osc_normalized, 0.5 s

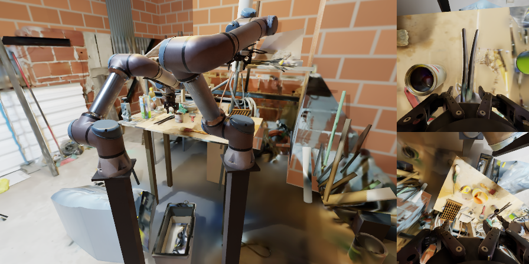R 376 -364 1341, 48 1 -88, 2 100 3, 87. L 747 59 959, 0 0 -100, 58 82 0, 70. Camera -806 -23 1443, 92 -9 -39, -10 -100 -1

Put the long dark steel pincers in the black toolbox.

[0.000, 0.000, 0.000, 0.000, 0.000, 0.000, -0.99, -0.003, 0.031, -0.007, 0.001, 0.009, -0.026, -0.60]
